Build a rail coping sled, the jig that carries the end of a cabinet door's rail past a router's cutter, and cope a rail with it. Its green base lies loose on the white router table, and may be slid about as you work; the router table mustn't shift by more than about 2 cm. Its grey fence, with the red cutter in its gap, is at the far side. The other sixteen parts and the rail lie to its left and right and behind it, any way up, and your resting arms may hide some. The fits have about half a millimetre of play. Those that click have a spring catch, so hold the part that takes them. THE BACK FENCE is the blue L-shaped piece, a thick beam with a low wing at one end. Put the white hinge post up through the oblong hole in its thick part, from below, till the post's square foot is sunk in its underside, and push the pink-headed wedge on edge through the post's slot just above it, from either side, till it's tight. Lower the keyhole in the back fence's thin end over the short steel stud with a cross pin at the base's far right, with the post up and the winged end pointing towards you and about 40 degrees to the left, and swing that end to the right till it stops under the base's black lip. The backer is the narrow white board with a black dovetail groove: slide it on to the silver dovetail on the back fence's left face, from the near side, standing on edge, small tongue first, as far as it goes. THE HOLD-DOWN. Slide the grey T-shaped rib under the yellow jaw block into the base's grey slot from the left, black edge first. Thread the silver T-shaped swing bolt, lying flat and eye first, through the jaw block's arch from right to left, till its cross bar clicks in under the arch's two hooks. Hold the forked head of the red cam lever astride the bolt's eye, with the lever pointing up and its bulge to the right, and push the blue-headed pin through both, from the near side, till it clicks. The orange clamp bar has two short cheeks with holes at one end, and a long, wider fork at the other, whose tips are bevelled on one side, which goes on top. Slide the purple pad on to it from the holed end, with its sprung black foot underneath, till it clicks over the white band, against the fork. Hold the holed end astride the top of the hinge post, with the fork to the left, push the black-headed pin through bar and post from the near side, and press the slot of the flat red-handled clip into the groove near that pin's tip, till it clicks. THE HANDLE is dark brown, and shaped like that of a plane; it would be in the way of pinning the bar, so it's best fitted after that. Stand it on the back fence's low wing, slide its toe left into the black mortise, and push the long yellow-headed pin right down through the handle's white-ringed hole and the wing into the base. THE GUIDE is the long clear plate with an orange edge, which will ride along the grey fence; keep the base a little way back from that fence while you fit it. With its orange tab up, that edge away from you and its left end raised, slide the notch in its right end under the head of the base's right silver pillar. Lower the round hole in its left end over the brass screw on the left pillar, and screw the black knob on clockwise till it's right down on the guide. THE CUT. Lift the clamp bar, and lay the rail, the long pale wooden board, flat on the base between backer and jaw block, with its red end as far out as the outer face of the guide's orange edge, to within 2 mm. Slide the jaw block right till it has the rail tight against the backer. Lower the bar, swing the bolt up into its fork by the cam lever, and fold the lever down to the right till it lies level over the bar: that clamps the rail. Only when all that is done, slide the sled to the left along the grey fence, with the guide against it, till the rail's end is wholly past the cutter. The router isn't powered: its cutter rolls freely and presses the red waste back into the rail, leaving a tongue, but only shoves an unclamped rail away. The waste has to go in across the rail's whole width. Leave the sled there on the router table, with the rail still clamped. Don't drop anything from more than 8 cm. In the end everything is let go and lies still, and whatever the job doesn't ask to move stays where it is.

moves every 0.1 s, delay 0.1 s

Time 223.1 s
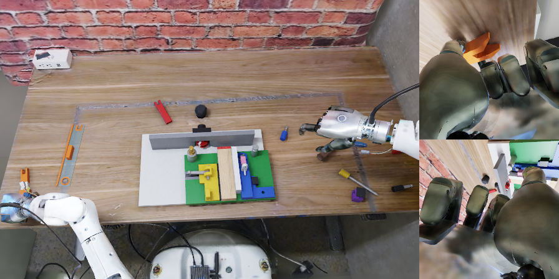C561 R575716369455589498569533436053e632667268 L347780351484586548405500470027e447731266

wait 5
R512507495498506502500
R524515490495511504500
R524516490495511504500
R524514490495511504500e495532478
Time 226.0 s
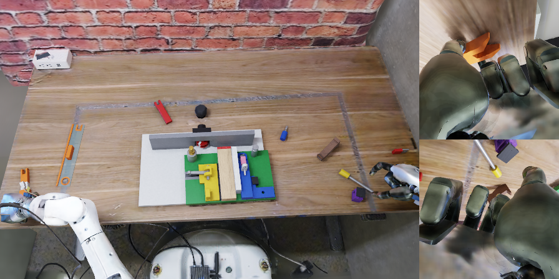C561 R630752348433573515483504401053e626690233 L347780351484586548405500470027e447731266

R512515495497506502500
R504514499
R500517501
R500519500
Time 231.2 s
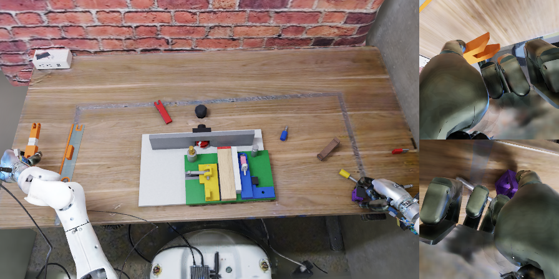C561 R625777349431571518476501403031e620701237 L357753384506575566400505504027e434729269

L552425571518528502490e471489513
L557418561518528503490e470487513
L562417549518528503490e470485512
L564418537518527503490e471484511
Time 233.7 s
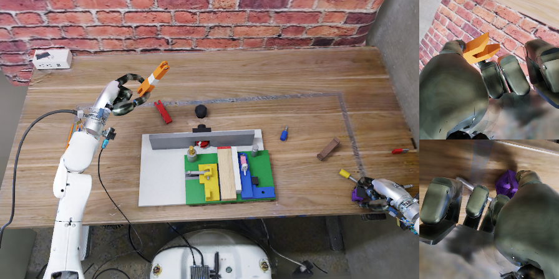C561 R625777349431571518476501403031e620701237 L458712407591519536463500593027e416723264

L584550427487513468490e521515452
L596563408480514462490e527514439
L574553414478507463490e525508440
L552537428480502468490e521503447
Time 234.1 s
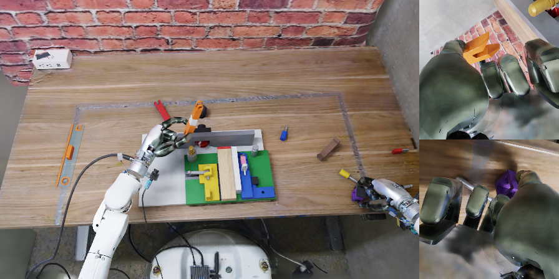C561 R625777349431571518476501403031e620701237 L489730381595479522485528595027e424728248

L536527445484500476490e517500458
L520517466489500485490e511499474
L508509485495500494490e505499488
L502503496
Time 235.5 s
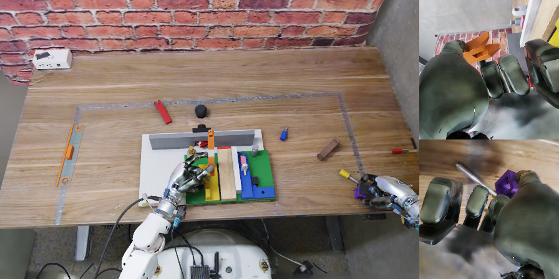C561 R625770349431570518476501403031e621698234 L503739362585456527497548588027e431729233

R482475506500501506490
R463469511499501513490
R452468512499501516490
R452469512499501516490
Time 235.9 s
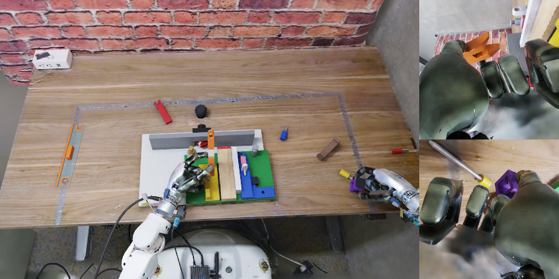C561 R616759351423562518474496403031e621697231 L503739362585456527497548588027e431729233

R458475510499501514490
R464480509499500512490
R467484507499500511490
R478489505499500507490
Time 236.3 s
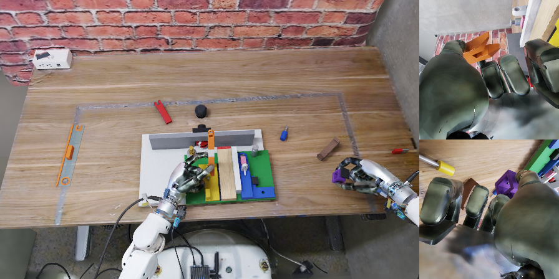C561 R600750355413546518474489404031e620698229 L503739362585456527497548588027e431729233

R477488505499500507490
R472485508499501510490
R466482509500500512490
R477488506500500508490
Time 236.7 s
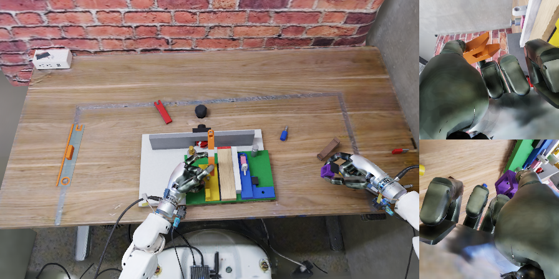C561 R590744357408535518475484405031e619699229 L503739362585456527497548588027e431729233

R478488506500501507490
R472485508499501510490
R465483509499500512490
R477489506500500507490
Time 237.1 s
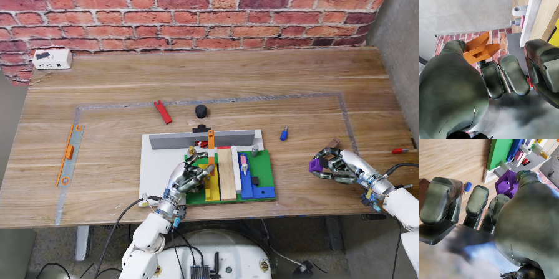C561 R580739359405524519476479405031e617702229 L503739362585456527497548588027e431729233

R477489506500501507490
R472485508499501510490
R465483508499500512490
R477488506500500508490
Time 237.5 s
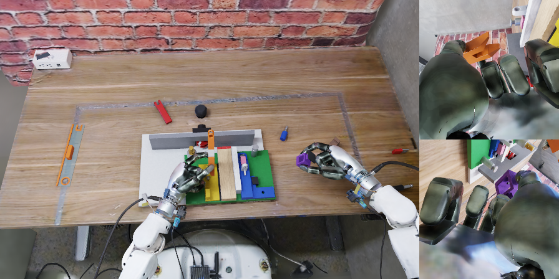C561 R570734362403512520478475406031e616704230 L503739362585456527497548588027e431729233

R476489506500500508490
R472486508499501510490
R465483509499501512490
R476489506500500508490
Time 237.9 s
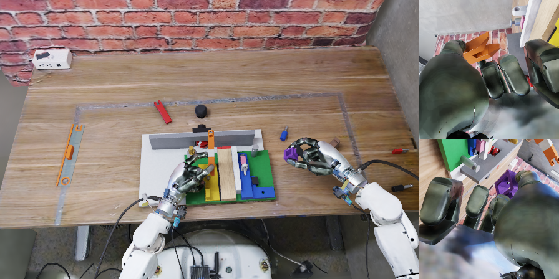C561 R560729364402499521480471407031e613708232 L503739362585456527497548588027e431729233

R475489505500500508490
R471486508499501510490
R464484508499500512490
R475489506500500508490
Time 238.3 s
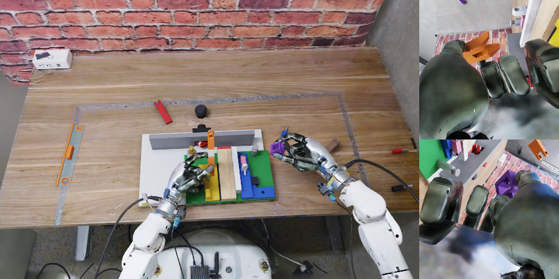C561 R549724367403487523483467407030e610712234 L503739362585456527497548588027e431729233

R475489506500500508490
R471487508499501511490
R464484508499500512490
R475489505500500508490
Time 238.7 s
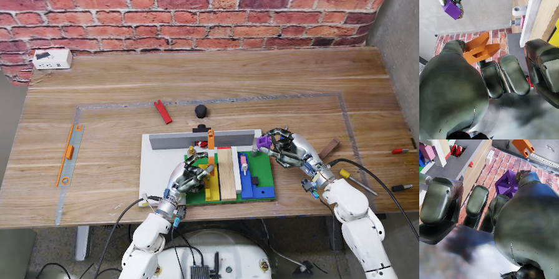C561 R539720370406475524486463408030e605716237 L503739362585456527497548588027e431729233

R475489505500500508490
R470488508499501511490
R463485508499500513490
R474489505500500508490
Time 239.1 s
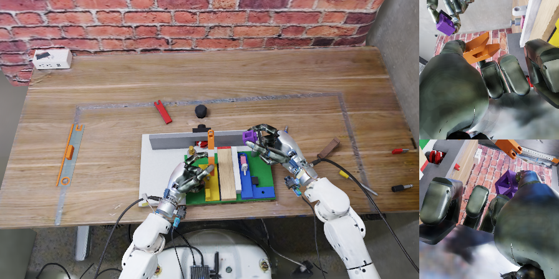C561 R528716372411463526490460409030e599721239 L503739362585456527497548588027e431729233

R475490506500500508490
R470489508499501511490
R465488508499500512490
R474491505500500509490
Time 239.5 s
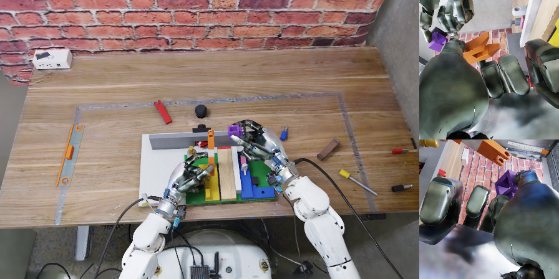C561 R517712374417452528495458410030e591726242 L503739362585456527497548588027e431729233

R480493505500500507490
R481494505500500507490e488505508
R481494505500500506490
R484495504499500505490
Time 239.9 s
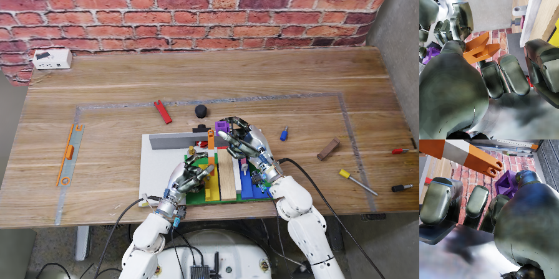C561 R509710376422444528498457410030e584728245 L503739362585456527497548588027e431729233

R488496503500500504490
R490496502500500504490
R491497502500500503490
R492497502500500503490
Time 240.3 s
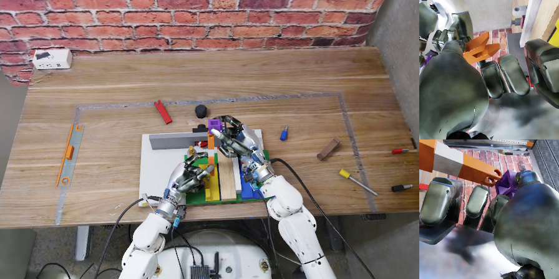C561 R504709377425440529501456410030e581730246 L503739362585456527497548588027e431729233

R492497503
R492497503500500503490
R495497502
R496497500
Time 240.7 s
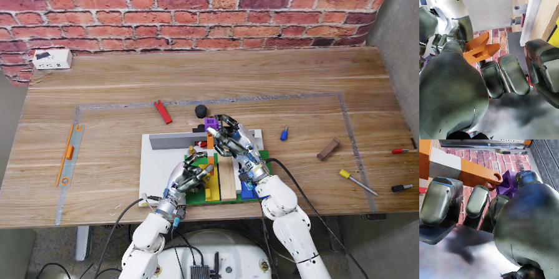C561 R502708378427438529501456410030e578730247 L502739363585456528496548588027e431729233

R497497500 L502500498
R497497500 L502500499
R497497499 L502500499
R498497499 L502500499
R498497499 L502499499
R498497499 L501500499
R498498499 L501500499
R498498500 L502500499
R498498500 L502500499
R498498499
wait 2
R497501499500499499490
R495504499500498498490
R495505499500498498490
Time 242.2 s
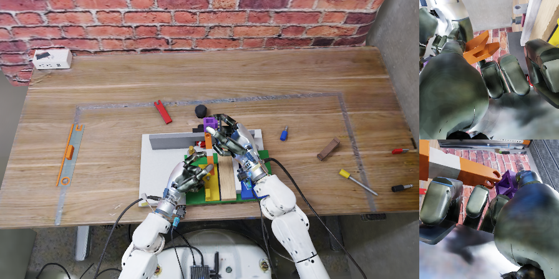C561 R501708378427438529502456410030e578730247 L502739363585456528497548588027e431729233

R497504499
R498503499
R500503499
R500503500
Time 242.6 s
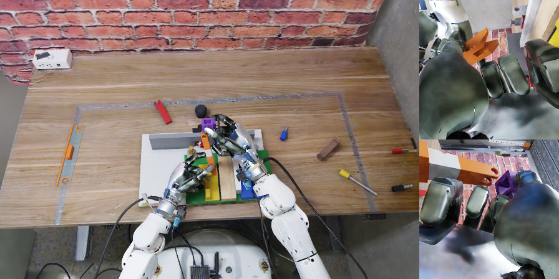C561 R500708378427438528503456410030e578730248 L503739362585456527497548588027e431729233

R500503500
R500502500
R500502500
R500502500
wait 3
R497503500499499496490
R494503500499498493490
R494501499500497494490
R494498500500497495490
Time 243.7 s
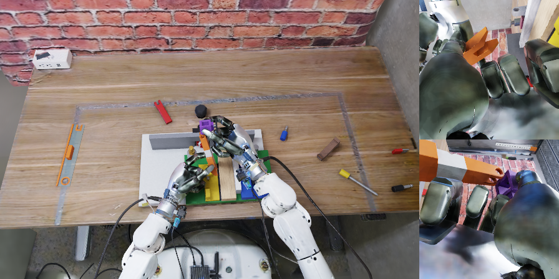C561 R499710378422444527502455411030e580730249 L503739362585456527497548588027e431729233

R493499500500497494490
R493499499500497494490
R496499499500499497490
R498498499
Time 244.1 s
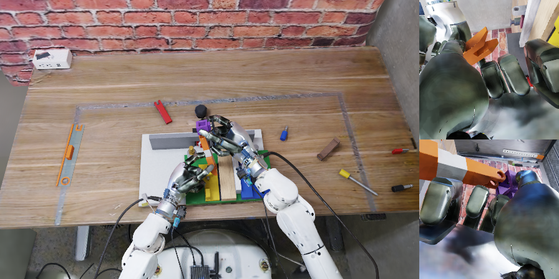C561 R496711378417450524502455411030e583729252 L502739362585456527497548588027e431729233

R498498499
hold
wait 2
R496499499500499498490
R493499500500498496490
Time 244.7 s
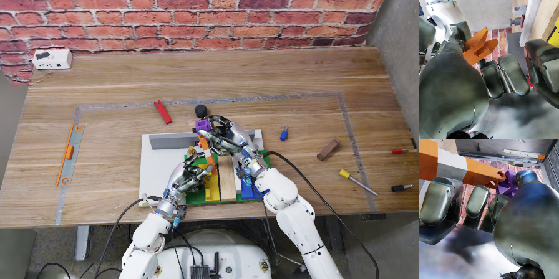C561 R496711378416451524501455411030e583729253 L502739362585456527497548588027e431729233

R492499500500497496490
R495499500
R498498500
R499498499
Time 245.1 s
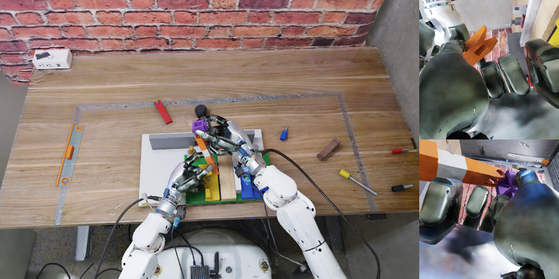C561 R494711378414454522501454411030e584729255 L502739363585456527497548588027e431729233

R499498499
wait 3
R499501499500499499490
R498503498500499498490
R498504498500498497490
R497505497500498497490
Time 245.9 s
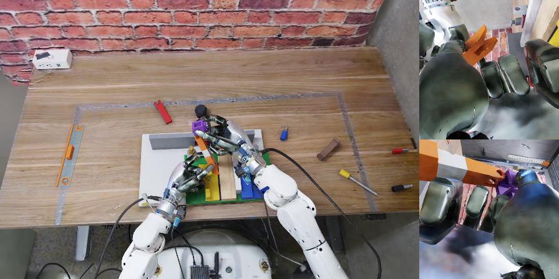C561 R494711377413456521501455411030e585729255 L503739362585456527497548588027e431729233

R497506497500498497490
R497507497499498497490
R497508496499498496490
R500500500500500500490
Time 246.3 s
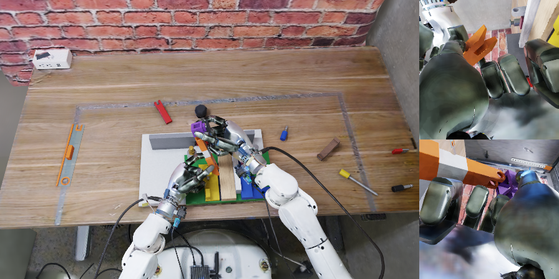C561 R493712377411459519501455411030e587728256 L503739362586456527497548588027e431729233

R500500500500500500490 L499498501
L499499501
hold
hold
